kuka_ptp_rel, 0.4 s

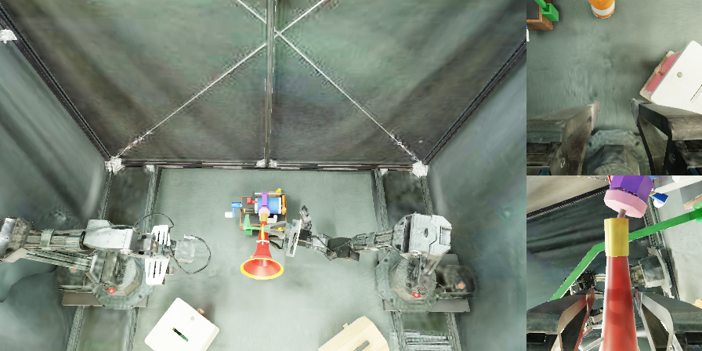R joints -15 13 48 -2 -61 108, 109 10 180, 20 98 0, -29 6 -96, 40. L joints -1 -41 36 1 76 -2, 1 254 237, 0 -30 -95, -100 -1 0, 32. Camera -229 12 1245, 45 0 -89, 2 -100 1

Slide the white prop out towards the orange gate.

R: PTP_REL {A1 0.46, A2 -0.98, A3 2.88, A4 0.59, A5 -1.76, A6 -0.32}
R: GRIP(40.7)
L: GRIP(31.7)
